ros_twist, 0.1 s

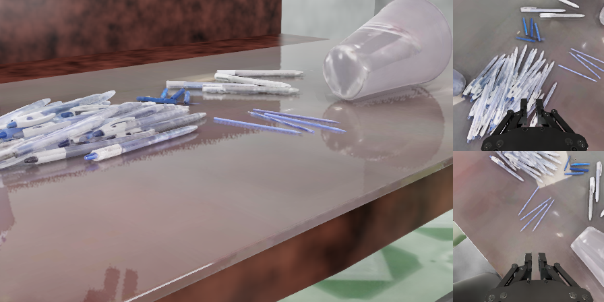R 218 -27 145, 40 50 -77, 77 -63 -1, 10. L 354 237 142, 42 -49 -77, -76 -65 0, 12. Camera -132 496 160, 74 -60 -30, -63 -77 -1

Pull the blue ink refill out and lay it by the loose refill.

right_twist: {linear: {x: -0.024, y: -0.009, z: 0.019}, angular: {x: 0.01, y: -0.03, z: 0.27}}
right_gripper: {position: 0.010}
left_twist: {linear: {x: 0.000, y: 0.000, z: 0.000}, angular: {x: 0.00, y: 0.00, z: 0.00}}
left_gripper: {position: 0.011}
